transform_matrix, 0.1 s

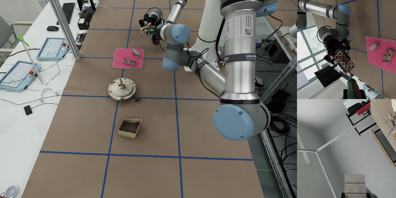R 414 56 319, 21 95 22, -46 29 -84, 37. L 375 224 407, 39 -78 -49, 24 59 -77, 23. Camera 371 1118 1002, 2 -58 -81, -100 -3 0
right matrix: 0.863 -0.457 0.215 0.414 -0.081 0.295 0.952 0.056 -0.499 -0.839 0.217 0.319; gripper: 0.037
left matrix: -0.890 0.238 0.389 0.375 -0.183 0.594 -0.783 0.224 -0.417 -0.769 -0.485 0.407; gripper: 0.023

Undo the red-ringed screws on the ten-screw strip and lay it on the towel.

right matrix: 0.862 -0.458 0.216 0.417 -0.083 0.293 0.952 0.051 -0.499 -0.839 0.214 0.316; gripper: 0.000
left matrix: -0.863 0.321 0.390 0.375 -0.130 0.605 -0.785 0.223 -0.488 -0.728 -0.481 0.408; gripper: 0.000
